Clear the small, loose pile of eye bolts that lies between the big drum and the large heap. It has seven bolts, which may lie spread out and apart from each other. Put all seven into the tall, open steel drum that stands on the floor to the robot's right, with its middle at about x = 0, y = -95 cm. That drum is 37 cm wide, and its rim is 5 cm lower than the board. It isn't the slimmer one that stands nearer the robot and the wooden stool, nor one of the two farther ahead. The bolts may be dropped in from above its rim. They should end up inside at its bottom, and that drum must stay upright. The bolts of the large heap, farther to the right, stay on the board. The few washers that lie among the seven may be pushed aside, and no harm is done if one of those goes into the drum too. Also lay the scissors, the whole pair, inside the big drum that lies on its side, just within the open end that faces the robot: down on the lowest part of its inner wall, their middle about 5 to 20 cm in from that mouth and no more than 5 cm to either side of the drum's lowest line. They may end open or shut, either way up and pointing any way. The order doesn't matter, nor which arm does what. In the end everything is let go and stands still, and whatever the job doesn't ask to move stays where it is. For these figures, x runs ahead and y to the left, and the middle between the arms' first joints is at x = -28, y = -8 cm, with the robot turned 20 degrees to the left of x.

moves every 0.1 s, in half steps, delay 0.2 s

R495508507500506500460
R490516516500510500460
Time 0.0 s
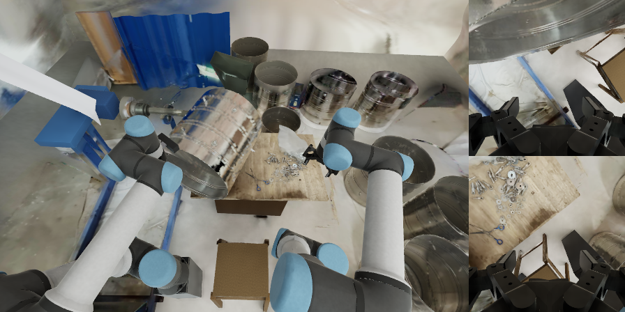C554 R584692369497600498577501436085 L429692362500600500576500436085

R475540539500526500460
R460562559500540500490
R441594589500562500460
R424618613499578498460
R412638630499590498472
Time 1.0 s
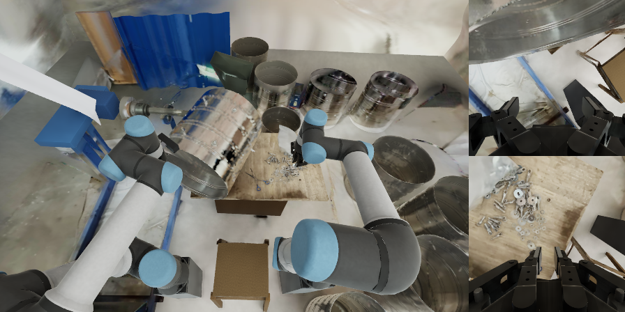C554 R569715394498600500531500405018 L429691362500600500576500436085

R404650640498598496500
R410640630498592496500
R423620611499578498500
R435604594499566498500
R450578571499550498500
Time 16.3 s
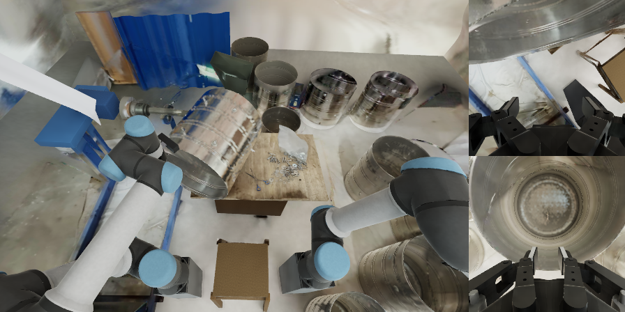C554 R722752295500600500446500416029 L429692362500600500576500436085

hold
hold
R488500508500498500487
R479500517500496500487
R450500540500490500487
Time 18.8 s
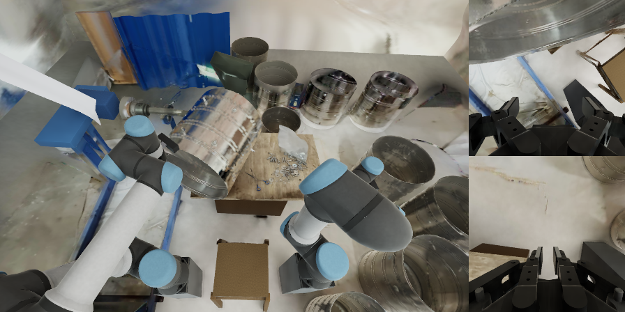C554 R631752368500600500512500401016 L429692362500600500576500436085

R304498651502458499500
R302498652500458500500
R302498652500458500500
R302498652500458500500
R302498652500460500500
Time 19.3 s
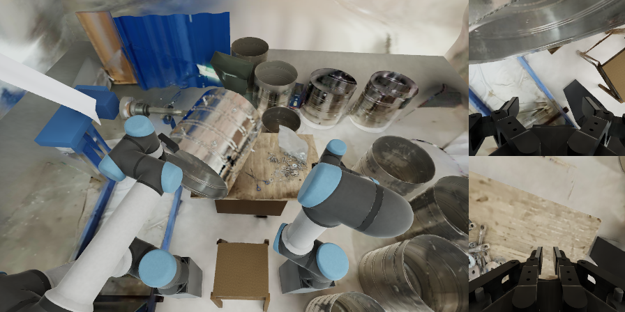C554 R602752391500600500533500406016 L429692362500600500576500436085

R302498650502460499500
R303498649502460499500
R314500639502462499500
R328500630500464500500
R351500610500470500500
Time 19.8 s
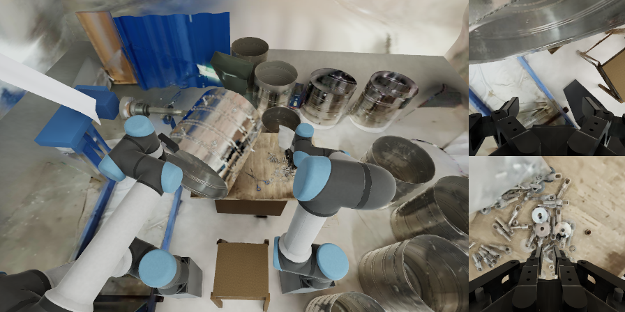C554 R573752414500600500552500415016 L429692362500600500576500436085

R375500594500474500500
R403498570500480500500
R427498551500486500500
R453498532500490500500
R471498518
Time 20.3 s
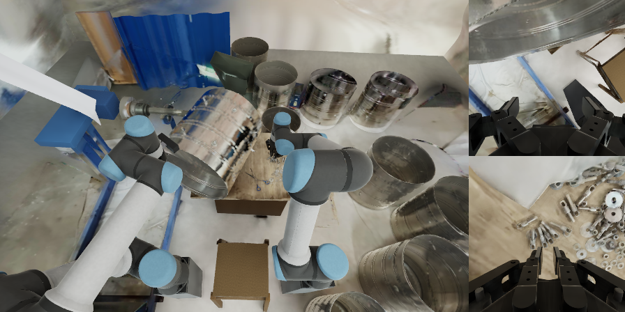C554 R553752430500600500565500424016 L429692362500600500576500436085

R485500510
R491500504
R494500501
R496498500
hold
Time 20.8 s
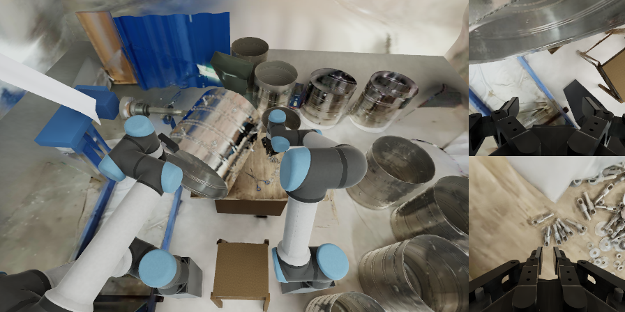C554 R548752433500600500567500426016 L429692362500600500576500436085

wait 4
R501514502500508500500
R501526502500516500500
R499546503500518500500
R501562502500518500500
R500564500500512500500
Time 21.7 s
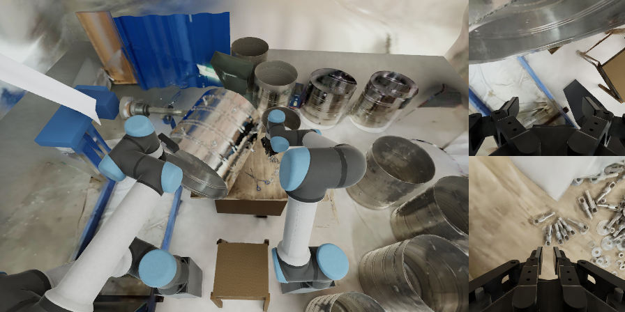C554 R548752433500600500566500425016 L429692362500600500576500436085

R500560500500508500500
R501548497
R501538497
R501528497
R501520497
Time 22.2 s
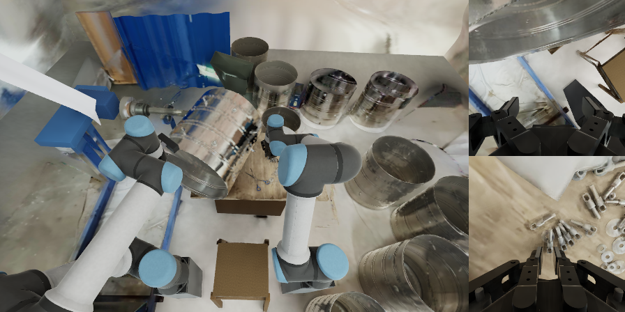C554 R548760434500600500561500421016 L429692362500600500576500436085

R501514497
R501510497
R500508496
R501506497
R501504497500500500484
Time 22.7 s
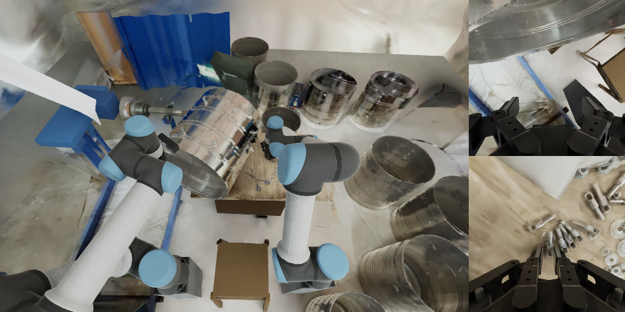C554 R548762434500600500561500421016 L429692362500600500576500436085

R499500498500500500484
R500498500500500500484
hold
R500488500500500500491
R500480500500500500491
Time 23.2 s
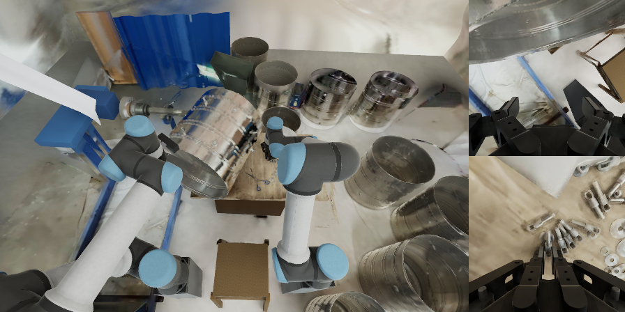C554 R548763433500600500561500420009 L429692362500600500576500436085

R500462500500500500491
R501446502
R500434504
R500428504
R500434504
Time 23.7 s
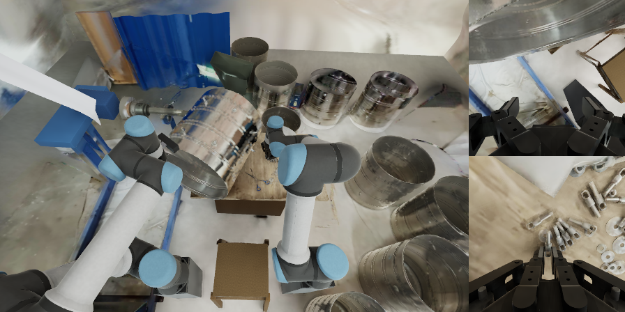C554 R548761433500600499561500420009 L429692362500600500576500436085

R500442504
R500458504
R501470506
R501478506
R501484506
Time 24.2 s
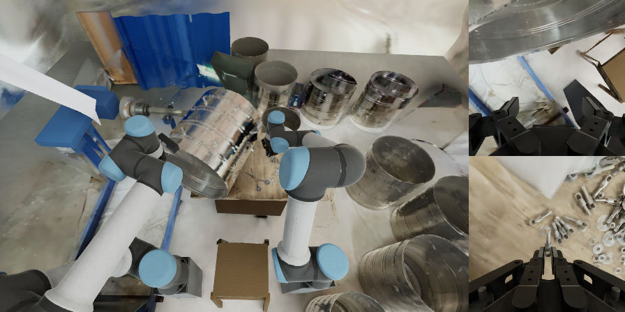C554 R548753433500600499561499420009 L429692362500600500576500436085

R500486504
R500488504
R500490504
R500492504
R499496503
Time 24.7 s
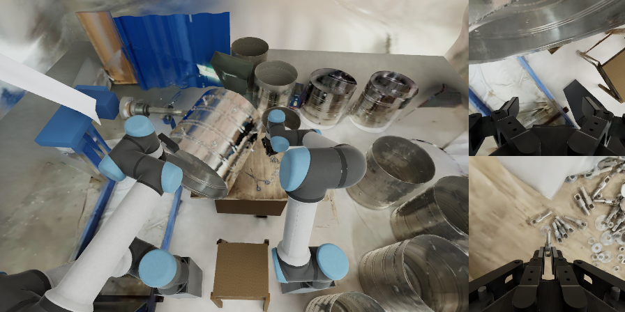C554 R548752433500600500561500420009 L429692362500600500576500436085

hold
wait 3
R509502491
R519502484
R550502460
R575502439
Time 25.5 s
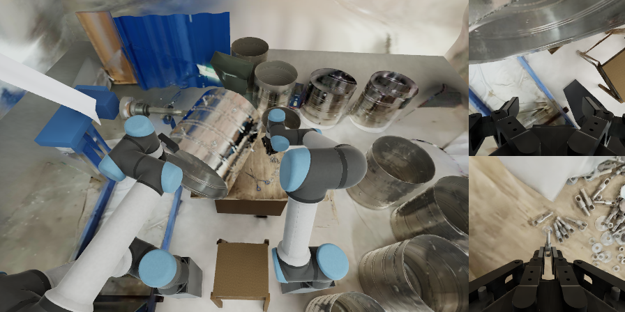C554 R548750433500600500561500420009 L429692362500600500576500436085

R614504409
R642504384
R664504367
R676504354
R684506348
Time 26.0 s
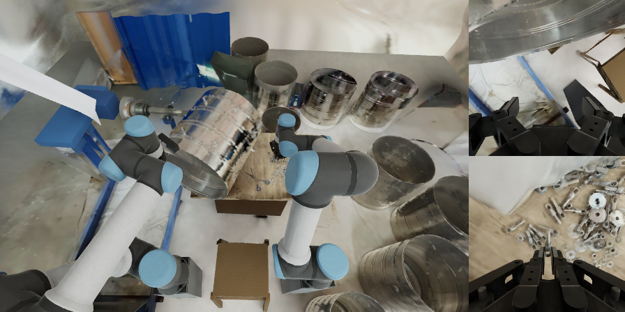C554 R561750424500600500561500420009 L429692362500600500576500436085

R687506345
R688506342
R688506342
R687506340
R685506341
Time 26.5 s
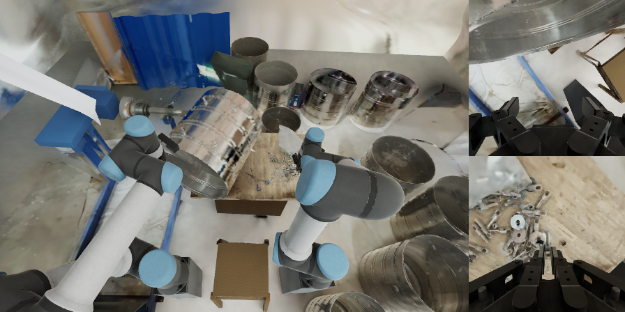C554 R589751402500600500561500420009 L429692362500600500576500436085

R685506341
R685506341
R686506343
R686506343
R686506343
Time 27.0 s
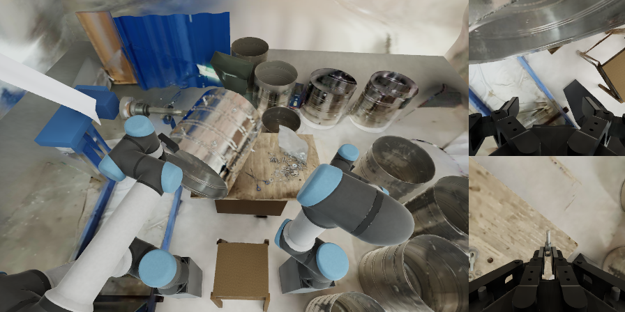C554 R618751379500600500561500420009 L429692362500600500576500436085

R685506341
R685506341
R685506341
R685506341
R687504340
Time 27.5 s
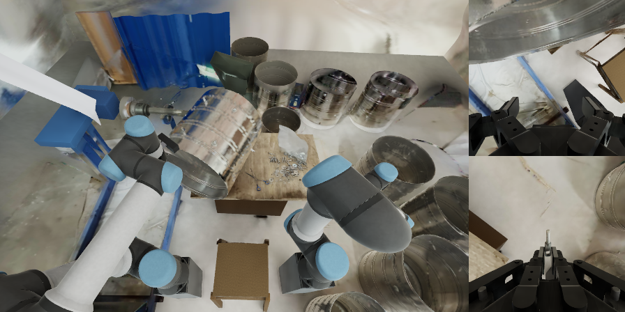C554 R646751356500600500561500420009 L429692362500600500576500436085

R688504342
R690504341
R690504341
R690506341
R691506343
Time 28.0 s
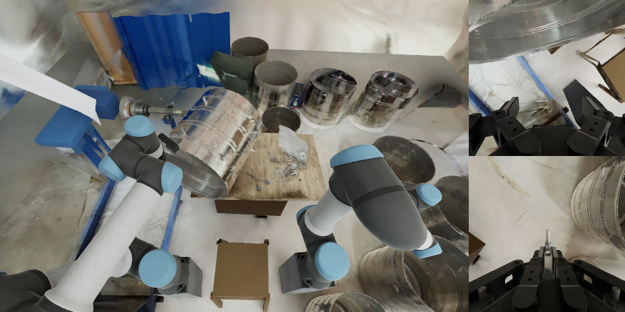C554 R675751333500600500561500420009 L429692362500600500576500436085

R689506344
R675506353
R664506362
R638506382
R618508400
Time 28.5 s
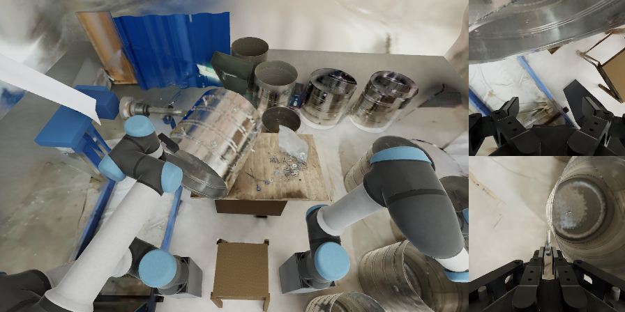C554 R703751311500600500561500420009 L429692362500600500576500436085

R588508424500500500514
R564508444500500500512
R540506463500500500512
R523506478501500502512
R512506488501500502509
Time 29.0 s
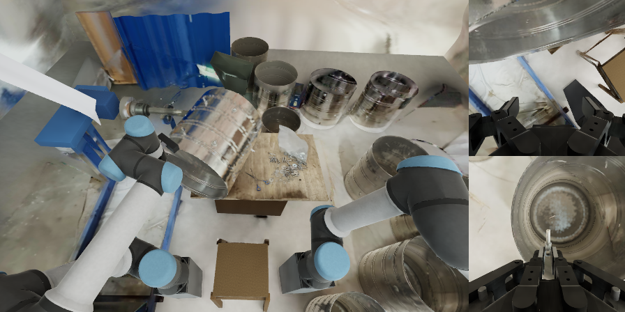C554 R720751297501600500560500420010 L429692362500600500576500436085

R504506494
R501506497
R499506498
R499506498
R500504500
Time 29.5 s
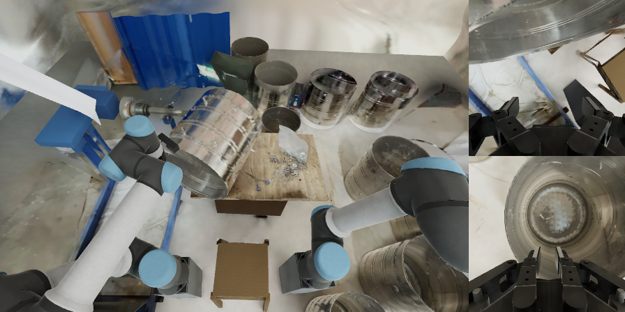C554 R722752295500600500560500420021 L429692362500600500576500436085

hold
hold
R488500508
R479498517499504498500
R448498539499508498500
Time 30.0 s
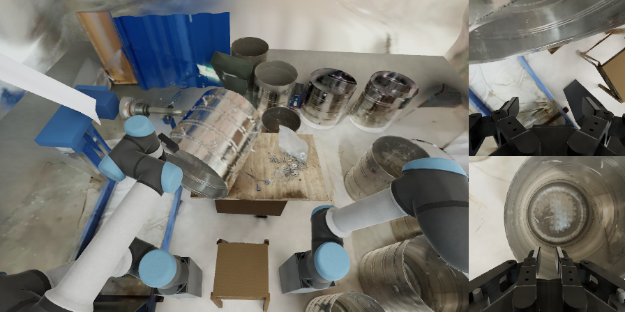C554 R722752295500600501560501420021 L429692362500600500576500436085

R421498561501512497500
R382496591501518497500
R351496615502524495500
R327496633502528495500
R311496643502530495500
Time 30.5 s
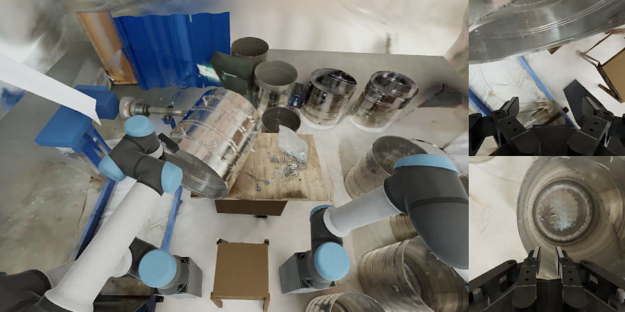C554 R713753301500600501557501418021 L429692362500600500576500436085

R302496647502530495500
R299496649502530495500
R297496650502532495500
R297498650503532492500
R297498650503532492500
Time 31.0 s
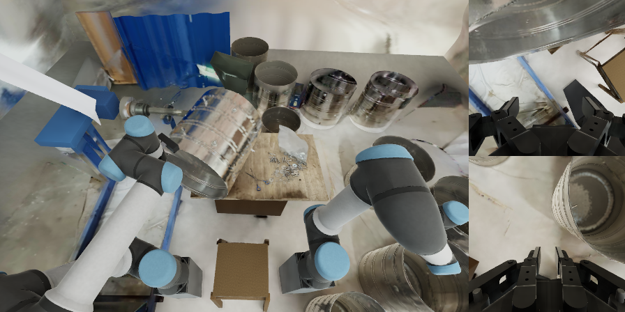C554 R686752322502600501544500410021 L429692362500600500576500436085

R296498648503532492500
R296498648501532493500
R295498646501532493500
R295498646501532493500
R295498646501530493500
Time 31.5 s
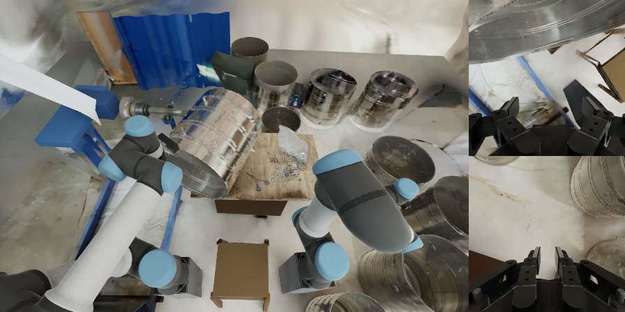C554 R657752345506600502528500404021 L429692362500600500576500436085

R295498646501530493500
R295498646502530495500
R295498646501532493500
R296498648501532493500
R296498648501532493500
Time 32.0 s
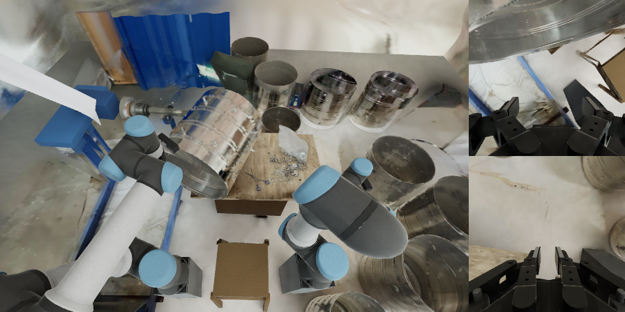C554 R627752368509600501512499401021 L429692362500600500576500436085

R296498648501532493500
R297498650501532493500
R297498650501530493500
R303498658501528493500
R309498664500526496500
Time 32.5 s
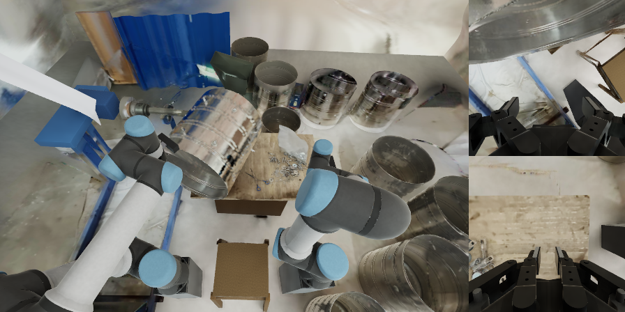C554 R597751390512599499495499400021 L429692362500600500576500436085

R320498674500524496500
R331498682500520496500
R352500681500516496500
R370500677501512497500
R396500657501508497500
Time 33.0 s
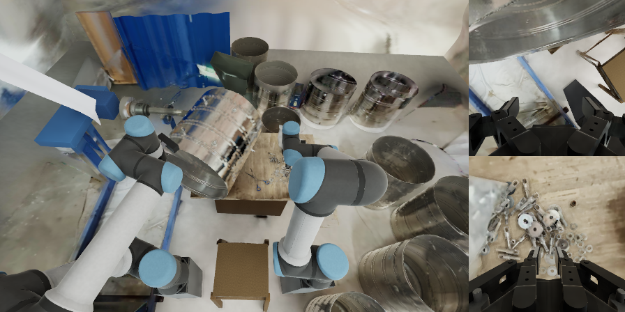C554 R570751416514599497482500402021 L429692362500600500576500436085

R418500638
R440500605
R458500578
R473500549
R483498528
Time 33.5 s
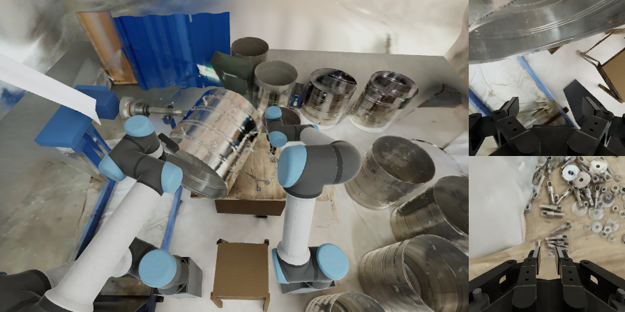C554 R555751438515599497478500402021 L429692362500600500576500436085

R489498514
R495498507
R496498502
hold
hold
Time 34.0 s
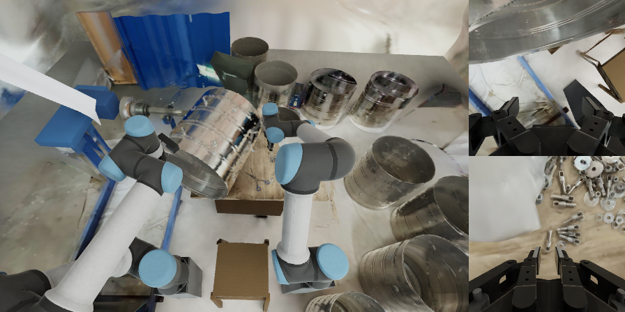C554 R553751443515599497478500403021 L429692362500600500576500436085

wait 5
R502514499
R505528497500502500500
R507546497
R511562495498504501500
R512564497
R512560497
R510548497
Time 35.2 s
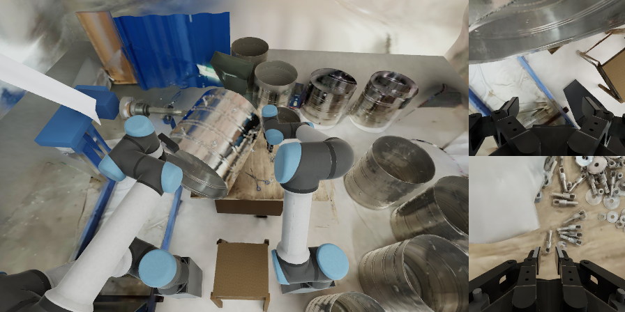C554 R553755443516599497477500403021 L429692362500600500576500436085

R507538497
R505528497
R505520497
R504514498
R504510498
